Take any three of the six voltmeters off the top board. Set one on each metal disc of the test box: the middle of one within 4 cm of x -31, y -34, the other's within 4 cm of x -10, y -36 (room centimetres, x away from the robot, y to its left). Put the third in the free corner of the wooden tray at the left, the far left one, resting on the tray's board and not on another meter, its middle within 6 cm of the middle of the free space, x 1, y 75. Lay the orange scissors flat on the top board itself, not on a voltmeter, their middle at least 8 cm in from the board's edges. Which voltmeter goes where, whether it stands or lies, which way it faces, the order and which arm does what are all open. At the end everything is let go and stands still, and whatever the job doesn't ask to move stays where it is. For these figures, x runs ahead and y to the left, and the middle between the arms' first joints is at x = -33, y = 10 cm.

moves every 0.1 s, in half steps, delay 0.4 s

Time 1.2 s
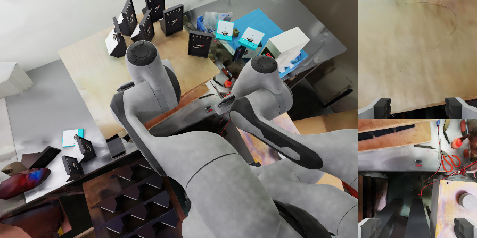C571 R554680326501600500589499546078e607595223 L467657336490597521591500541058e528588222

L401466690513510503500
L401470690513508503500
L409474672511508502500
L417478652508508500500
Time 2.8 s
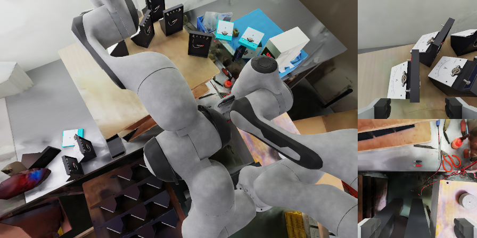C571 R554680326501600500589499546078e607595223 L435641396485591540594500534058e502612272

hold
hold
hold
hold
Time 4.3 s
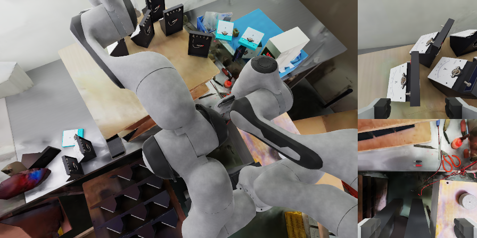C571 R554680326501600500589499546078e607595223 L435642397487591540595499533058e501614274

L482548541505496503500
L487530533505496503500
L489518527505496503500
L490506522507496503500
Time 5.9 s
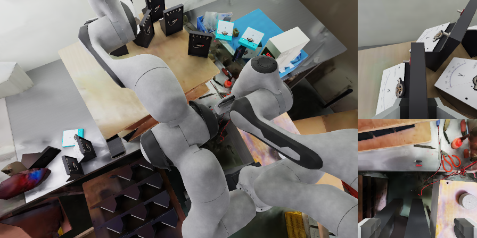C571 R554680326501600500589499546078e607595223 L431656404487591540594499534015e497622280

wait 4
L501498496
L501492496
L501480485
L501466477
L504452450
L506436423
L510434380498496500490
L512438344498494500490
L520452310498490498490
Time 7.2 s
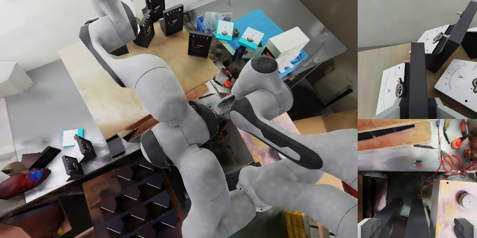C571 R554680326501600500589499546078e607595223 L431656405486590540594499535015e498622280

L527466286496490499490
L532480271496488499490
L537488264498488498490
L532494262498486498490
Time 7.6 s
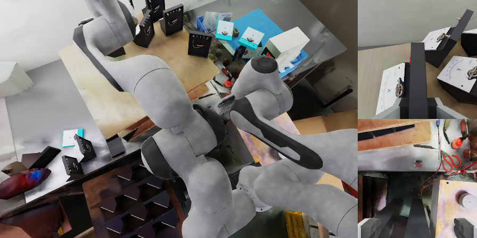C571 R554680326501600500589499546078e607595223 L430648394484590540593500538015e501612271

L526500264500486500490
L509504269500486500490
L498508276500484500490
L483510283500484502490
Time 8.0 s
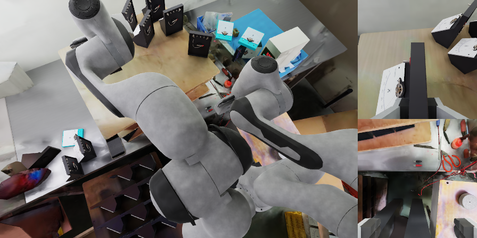C571 R554680326501600500589499546078e607595223 L430644368481591538589500545015e509597252

L474512289500486502490
L469512294502486502490
L468512298502486502490
L467512301502486502490
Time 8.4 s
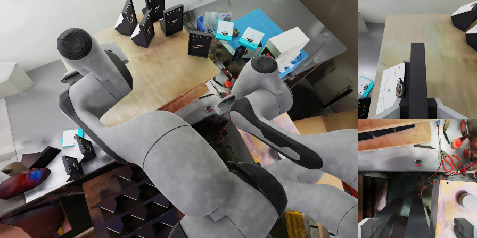C571 R554680326501600500589499546078e607595223 L427644338478591535584499555015e518590233

L467512305500486502490
L466514309500486502490
L467516313500486502490
L466534327502488502490
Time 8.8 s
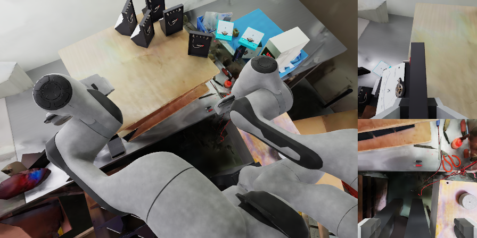C571 R554680326501600500589499546078e607595223 L418645310474591532577499564015e524588220

L465550342502490502490
L462580367502492502490
L458604386500492502490
L455632409500492500490
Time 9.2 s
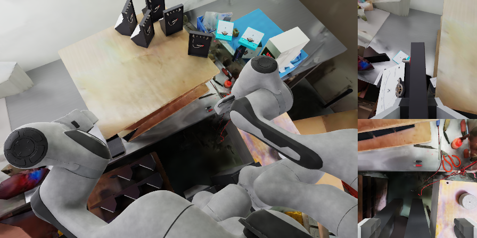C571 R554680326501600500589499546078e607595223 L409647282471591529570500572015e528588212

L447654423502494500490
L443666430502494500490
L439670433500494500490
L441668441498494500490
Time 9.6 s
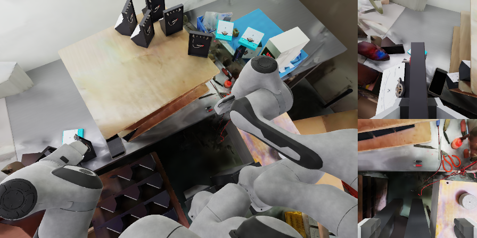C571 R554680326501600500589499546078e607595223 L401657260468591527564500577015e527589210

L442664447496496501490
L447656460
L447650470494498501490
L454644485
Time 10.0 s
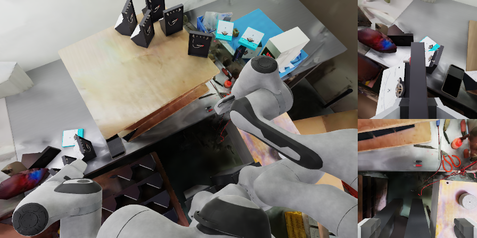C571 R554680326501600500589499546078e607595223 L393680249467590527560498580015e515590219

L460642494
L467638501
L470632504
L472622504
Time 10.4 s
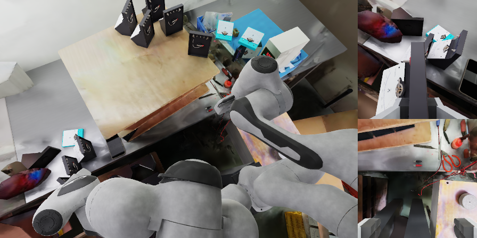C571 R554680326501600500589499546078e607595223 L386706243466591525557499582015e498596236

L474612503
L478600501
L482592500
L483584497
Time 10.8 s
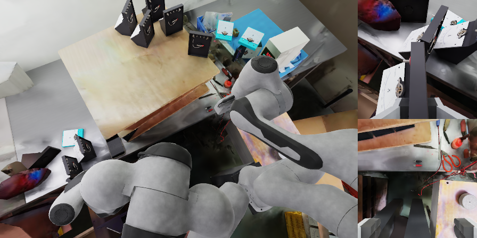C571 R554680326501600500589499546078e607595223 L384724244467591524557499582015e486604244

L485580499
L487578499
L487578499
L487578499
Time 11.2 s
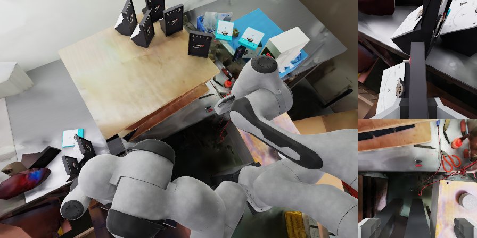C571 R554680326501600500589499546078e607595223 L383740245468592524557499582015e476613248

L487576499
L489570498
L489566498
L492556500
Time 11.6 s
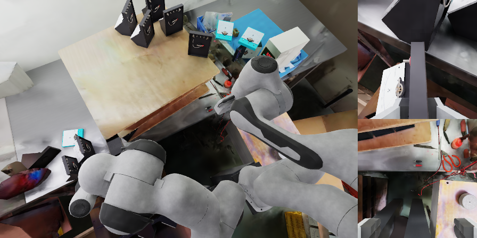C571 R554680326501600500589499546078e607595223 L384752245468592524557499582015e470621250

L492548500501502506490
L490536500501502506490e490536520
L488526500501502506490e495530526
L486514501503502505490
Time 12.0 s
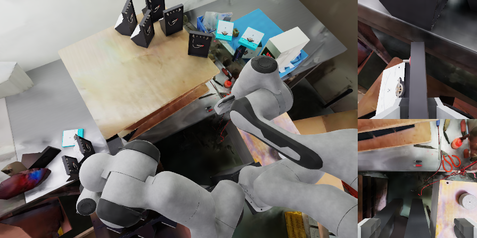C571 R554680326501600500589499546078e607595223 L385763244468592524557499582015e465629251

L487506505503502505490
L489500504505504505490
L489496504505504505490e505506513
L488494502505504505490e505502513
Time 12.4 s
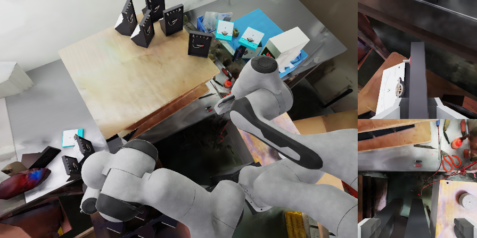C571 R554680326501600500589499546078e607595223 L385769244468592523557500582015e463634253

L490494502505502505490
L491494504505502503490
L493496504
L494496501
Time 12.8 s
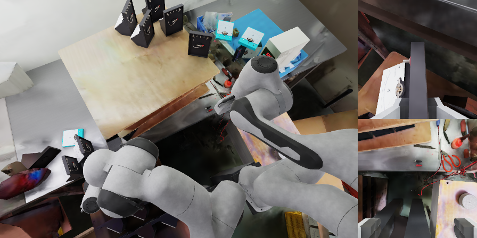C571 R554680326501600500589499546078e607595223 L385771244467592523557500582015e463636255

hold
hold
hold
hold
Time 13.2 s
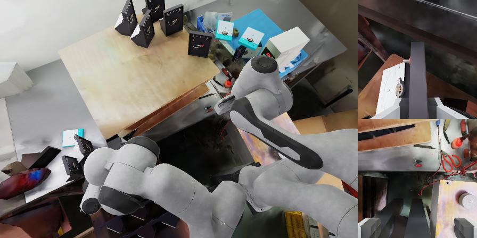C571 R554680326501600500589499546078e607595223 L384770244467591524557499582015e463636256

hold
R504510507500494500500 L502502500
R507520513500488500500
R515550532500474500462 L502504500
R523578550500460500462 L500506500e507512525
R535612568498442500476 L500508500e508516531
R539634582496428501500 L500510500
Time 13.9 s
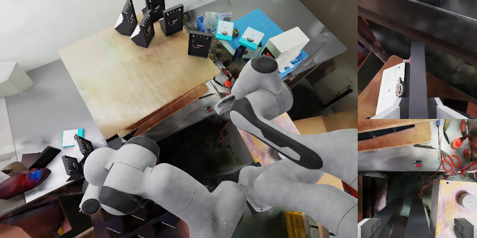C571 R554680326501600500589499546078e607595224 L383770244466591525558499582015e463636257

R543640587496418499510 L502512502498500500532
R543638587497412496500 L502510502500498500532
R540626586497408496500 L500506498500498500529e509514525
R538612584499406496500 L500504498500500500508e510514529
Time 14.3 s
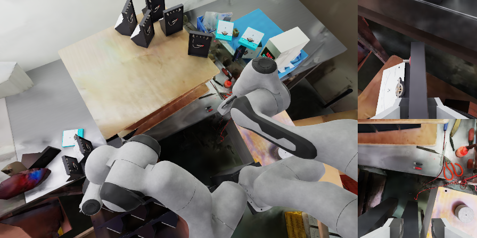C571 R557688332500600502578499563034e605592231 L383770244466591525558499581015e464637258

R538600586499406496500 L505496495
R538596586499406496500 L513490493
R538592582499406496500 L522466487
R535590579499404496500 L530446479e533452511
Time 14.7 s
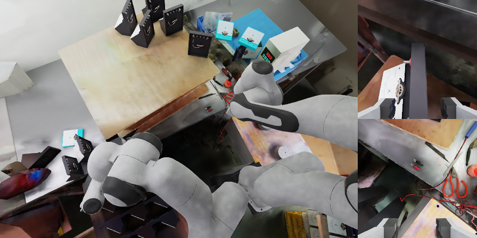C571 R564706342498600500545500589039e599588251 L383771245465590525558500581048e465638261

R529582570502404498500 L539412473503496495500e547424502
R523574563502406498500 L547386470503496495500
R517562552502406498500 L555368468505496493500
R513552542502406498500 L558358465507498492500
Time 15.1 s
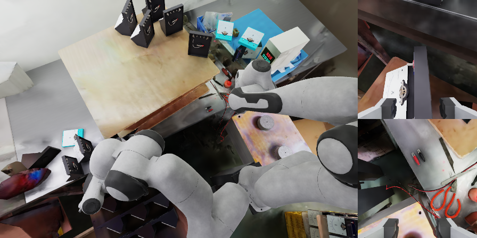C571 R571718352499600500499500600039e591589268 L382769244465590524559502581046e467638264

R507548535502414498500 L562356463509498492500
R505548532502422500500 L562358463509498494500
R504548530500440500500 L561374469509498494500
R504550528500454500500 L561392477509498494500
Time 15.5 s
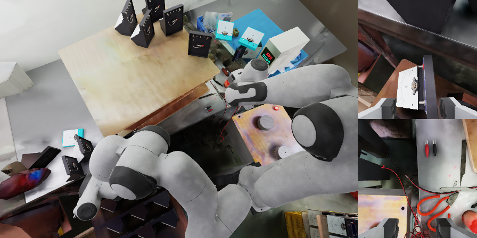C571 R574727359499600500453500588039e584593280 L383756239464591522559504581046e473629264

R503544526500472500500 L554422487507498492500
R503538522502482500500 L549446492505498493500
R499528516502490500500 L542472497503498493500
R499520513502494500500 L536488499501498494500
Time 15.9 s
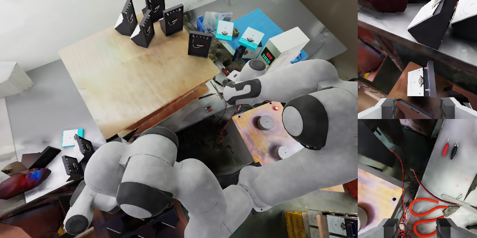C571 R575732362500600499425500566039e582595286 L386736232463590523558503581046e481614258

R498516511 L531498500501498494500
R500512510 L528502498499498494500
R500512510 L524502497
R502512508 L524500497
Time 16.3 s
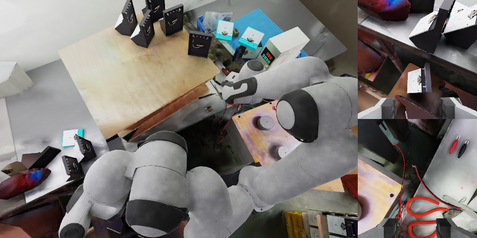C571 R575736364501600499419501559039e580598290 L389727231464590525558501581046e487607252

R501512506 L520498498
R501510504 L514496499
R501506504 L508496500
hold
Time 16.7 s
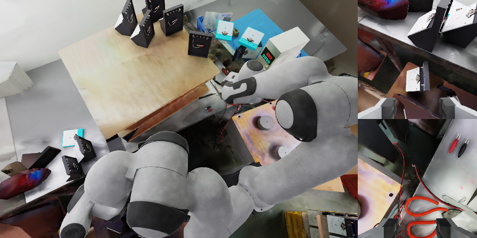C571 R575736365501600499419501558039e580598291 L391727231465590525558500581046e487606252

hold
R500496500
R500496498 L496504503
R500496498 L496504501
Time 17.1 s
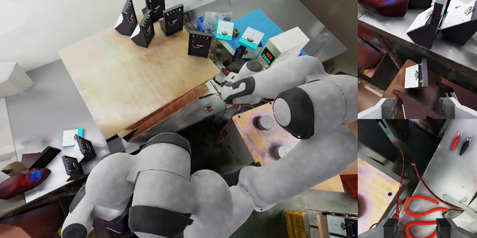C571 R575738365501600500418501557039e580599293 L393727230466591525558500582046e489605250

R500496498 L496504501
R500496498 L498504498
R500496498 L497502496
R500496498 L497502496
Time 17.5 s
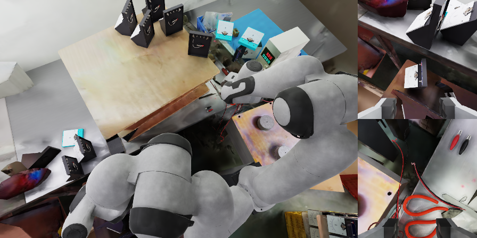C571 R575738366501600500418501557039e579599293 L393726231466591525558499582046e489604250

R500496498 L497502496
R498506500 L498502498
R498514502 L498502498
R498536511 L498502498
R500556518 L498502498
R501572522 L496502499
R501580526 L496502499
R501576524 L496502501
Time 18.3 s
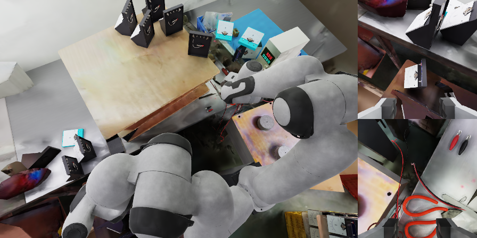C571 R575738366500600500418500558039e579600294 L393726231466591525558499582046e489604250

R501568522 L496500501
R502556518 L496500501
R501546514 L496500501
R500538512
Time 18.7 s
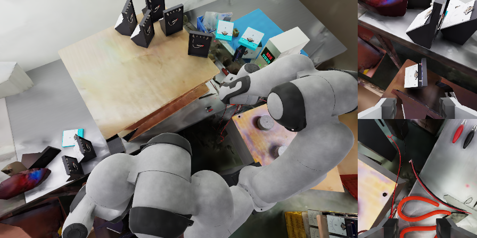C571 R575745367500600500418500558039e578603299 L393727230466591524558500582046e489605250

R500532510
R500526508
R500522508
R499518506
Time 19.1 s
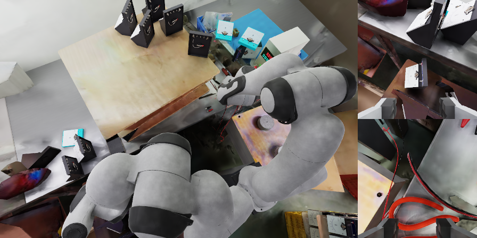C571 R575752369500600499418501558039e577608305 L393727230466591524558500582046e489605250

R501516506
R501514506
R501512506
R501512506
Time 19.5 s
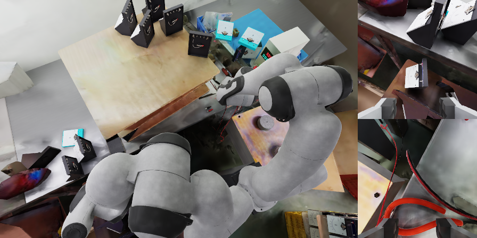C571 R575754369500600499418501558039e577610307 L393727230466591524558500582046e488605250

R501512506
R501510504
R500508502
R500508502
R500508502
R500508500
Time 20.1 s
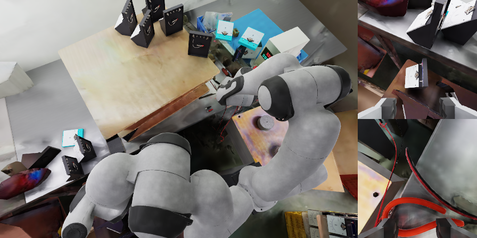C571 R575755370500600500418500558039e577610308 L393727230466591524558500582046e488605250

R500508500
R500508500
R500508500
R500508500
R500508500
R500508500
R501506496
R500506492498504500500
R502506479498508498500
R501504467497512496500
R501504457497518496500
R501502447495524495500
R499502445495528495500
R498502441493532495500
R496502444493534495500
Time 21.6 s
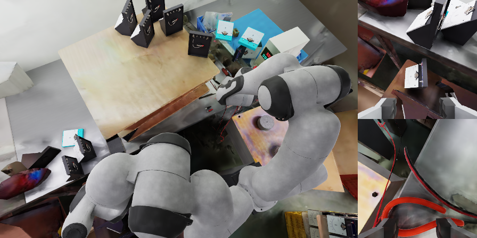C571 R575755370500600500419500559039e577611308 L393727230466591525558500582046e488605250

R497502446493536497500
R496502450493538497500
R496502450493538497500
R494502452493540497500
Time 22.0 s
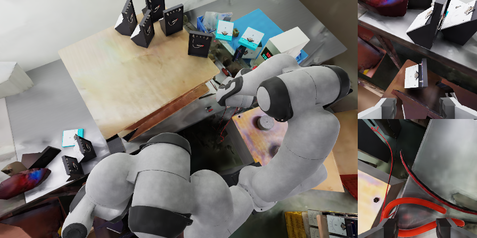C571 R575755368500600501427500568039e576610307 L393727230466591525558500582046e488605250

R492502453493542497500
R490502453493542497500
R491502455493544497500
R489502455491544498500
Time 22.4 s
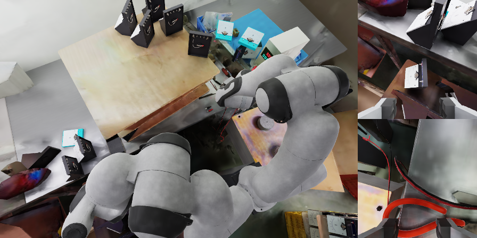C571 R575755367500600501439500579039e575610306 L393727230466591525558500582046e488605250

R489502457491544498500
R488502460491542498500
R488502462492540500500
R489502466492532500500
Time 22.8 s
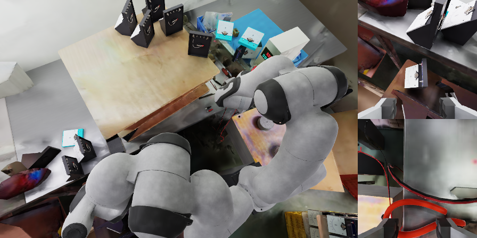C571 R575755365500600501455499589039e573610306 L393727230466591525558500582046e488605250

R490502469492524500500
R490502473491516498500
R490502480491510498500
R490502482491508498500
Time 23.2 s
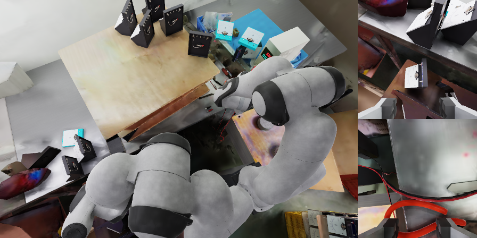C571 R574755364500600501474499597039e572610305 L393727230466591525558500582046e488605250

R490502484493506497500
R491502486494506499500
R491502486494506499500
R491502486494506499500
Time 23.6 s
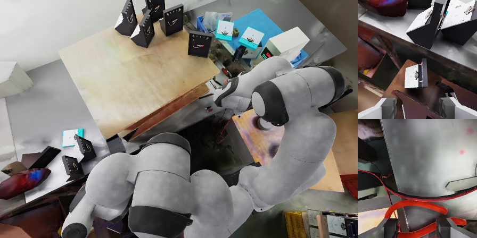C571 R574755364500600500478500598039e571609305 L393727230466591525558500582046e488605250

R491502486494506499500
R491502486494506499500
R491502486494504499500
R491502486494504499500
R491502486494504499500
R491502486494502499500
